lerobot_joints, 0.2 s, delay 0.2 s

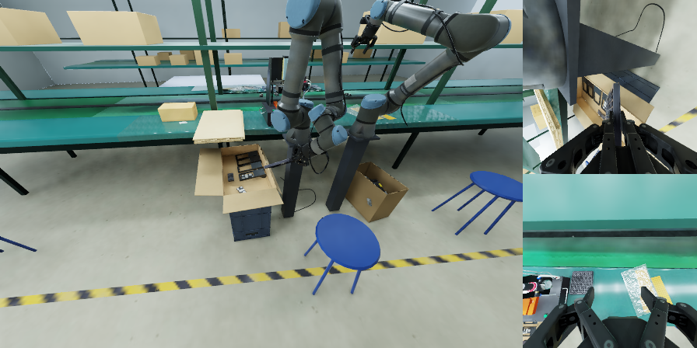R joints -73 -54 -112 -79 84 16, 370 -276 1153, 46 0 -89, -2 -100 -2, 88. L joints 123 -98 -152 -62 86 278, -153 292 696, 53 40 -75, -70 -30 -65, 15. Camera -926 608 1254, 77 -13 -63, -17 -99 0
{"right_j1.pos": -73.4, "right_j2.pos": -54.2, "right_j3.pos": -111.8, "right_j4.pos": -78.6, "right_j5.pos": 84.1, "right_j6.pos": 16.2, "right_grip.pos": 100, "left_j1.pos": 123.4, "left_j2.pos": -98.0, "left_j3.pos": -152.4, "left_j4.pos": -62.2, "left_j5.pos": 86.4, "left_j6.pos": 277.9, "left_grip.pos": 17}

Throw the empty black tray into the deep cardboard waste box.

{"right_j1.pos": -73.4, "right_j2.pos": -54.2, "right_j3.pos": -111.8, "right_j4.pos": -78.6, "right_j5.pos": 84.1, "right_j6.pos": 16.2, "right_grip.pos": 100, "left_j1.pos": 124.2, "left_j2.pos": -99.3, "left_j3.pos": -150.6, "left_j4.pos": -62.1, "left_j5.pos": 87.9, "left_j6.pos": 279.3, "left_grip.pos": 0}
